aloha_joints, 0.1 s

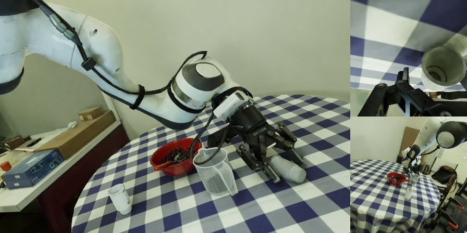R joints 20 71 -43 -85 4 127 115, 582 -287 20, -35 -56 -75, 85 -52 -1, 72. Camera 122 -389 362, 76 57 -30, 48 -82 -32
[0.353, 1.239, -0.758, -1.482, 0.067, 2.211, 2.000, 0.82]

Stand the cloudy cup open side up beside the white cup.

[0.355, 1.250, -0.766, -1.463, 0.055, 2.191, 2.009, 0.82]
